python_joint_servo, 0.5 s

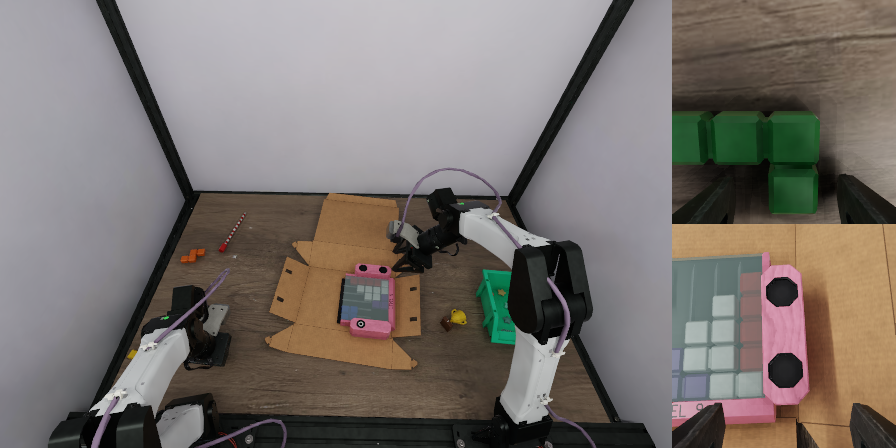R joints 12 113 88 -49 -36 -65, 396 -116 103, 8 62 -78, 99 -14 -1, 55. L joints 10 59 25 -43 4 16, 174 329 16, 24 -2 -97, -8 -100 0, 45. Camera -130 48 804, 68 0 -73, 2 -100 1
right.servo_j([0.215, 1.977, 1.537, -0.860, -0.627, -1.139])
right.gripper.move(0.055)
left.servo_j([0.179, 1.031, 0.440, -0.745, 0.070, 0.271])
left.gripper.move(0.045)

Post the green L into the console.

right.gripper.move(0.056)
left.servo_j([0.167, 1.031, 0.439, -0.745, 0.070, 0.267])
left.gripper.move(0.046)
